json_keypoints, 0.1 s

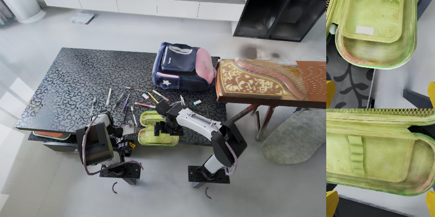R 179 -6 82, -1 17 -99, 8 -98 -17, 94. L 171 182 40, 6 -66 -75, -99 -13 3, 94. Camera -175 -9 936, 52 3 -86, 5 -100 -1
{"right": {"points": [180.6, -26.6, 200.7, 174.4, 49.6, 92.1, 183.5, -62.4, 72.8]}, "left": {"points": [163.0, 261.1, 130.4, 114.2, 174.9, 41.8, 227.3, 189.3, 38.9]}}

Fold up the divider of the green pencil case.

{"right": {"points": [178.7, -22.9, 193.5, 171.9, 53.8, 85.3, 180.0, -58.2, 65.4]}, "left": {"points": [164.4, 257.5, 128.2, 116.8, 167.5, 42.9, 229.8, 181.9, 40.7]}}
